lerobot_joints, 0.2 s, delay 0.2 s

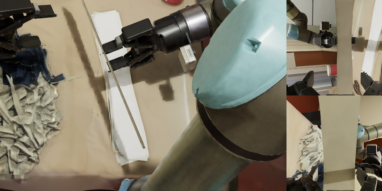R joints 65 -76 114 -61 -45 -69, 388 -127 171, -28 92 -27, -3 28 96, 75. L joints 57 -73 140 -229 -126 -79, 416 -2 233, 32 -91 -27, -9 25 -96, 87. Camera 3 2 858, 39 -25 -89, -10 -97 23
{"right_j1.pos": 64.6, "right_j2.pos": -76.4, "right_j3.pos": 114.0, "right_j4.pos": -61.5, "right_j5.pos": -45.0, "right_j6.pos": -69.2, "right_grip.pos": 86, "left_j1.pos": 56.7, "left_j2.pos": -72.7, "left_j3.pos": 140.0, "left_j4.pos": -229.3, "left_j5.pos": -125.5, "left_j6.pos": -78.6, "left_grip.pos": 100}

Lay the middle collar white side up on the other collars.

{"right_j1.pos": 69.9, "right_j2.pos": -66.3, "right_j3.pos": 108.2, "right_j4.pos": -38.0, "right_j5.pos": -39.0, "right_j6.pos": -91.1, "right_grip.pos": 74, "left_j1.pos": 56.7, "left_j2.pos": -72.7, "left_j3.pos": 140.0, "left_j4.pos": -229.3, "left_j5.pos": -125.5, "left_j6.pos": -78.6, "left_grip.pos": 100}
